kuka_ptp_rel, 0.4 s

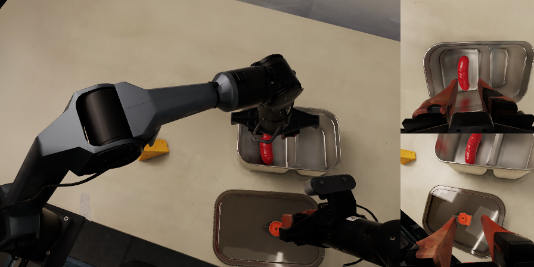R joints 12 70 -18 47 34 -53, 173 -175 74, 23 43 -87, 49 -83 -28, 46. L joints -46 130 -111 0 65 -61, 334 -84 80, 14 -13 -98, 20 -97 15, 38. Camera -9 -38 720, 41 14 -90, 32 -95 0

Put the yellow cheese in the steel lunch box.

R: PTP_REL {A1 12.66, A2 4.48, A3 -5.14, A4 -6.53, A5 -3.92, A6 6.41}
R: GRIP(46.0)
L: PTP_REL {A1 1.98, A2 -11.23, A3 16.75, A4 2.12, A5 -5.18, A6 -0.59}
L: GRIP(38.6)
